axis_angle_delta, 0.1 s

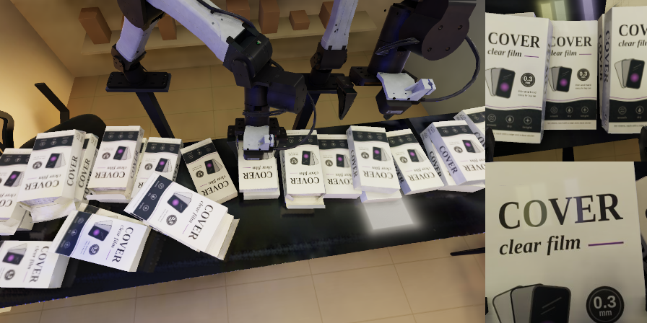R 324 88 76, 44 3 -90, 1 -100 -2, 93. L 287 319 198, 36 0 -93, 1 -100 0, 98. Camera 604 51 583, -45 0 -89, 0 100 1

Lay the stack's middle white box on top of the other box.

right position: 0.2 0.6 -1.6; rotation: -0.76 -0.42 -0.50 2.9; gripper: 8.8
left position: 0.0 0.0 0.0; gripper: 9.8
